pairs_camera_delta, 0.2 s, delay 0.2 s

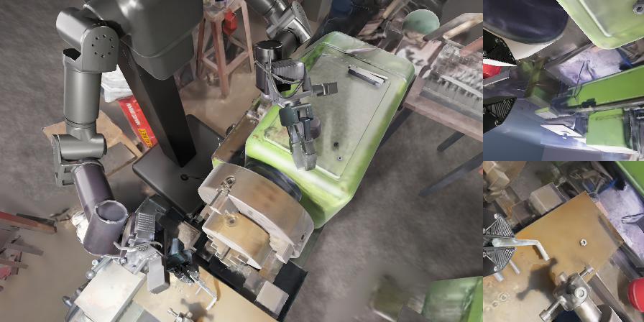R -144 350 888, 40 68 61, -89 44 9, 10. L 169 12 775, 22 97 12, 28 5 -96, 39. Camera 833, 0 -44 -90

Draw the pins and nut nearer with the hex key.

R: position x=+46 y=+41 z=-16 rotation rx=-1.9 ry=+5.2 rz=+6.4 grip=-10 | L: position x=+0 y=+0 z=+0 grip=+1
